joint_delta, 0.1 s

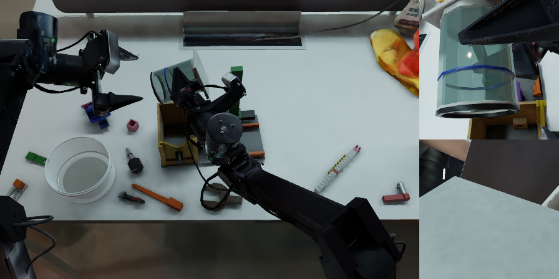R joints 40 119 83 43 13 68, 495 84 247, 88 48 8, 23 -27 -93, 70. L joints 2 117 122 -64 58 70, 472 179 278, 30 -84 -45, -95 -23 -21, 87. Camera -4 -5 852, 51 4 -86, 6 -100 0

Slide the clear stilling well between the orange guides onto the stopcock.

R500500509519509495460 L500500500500500500501
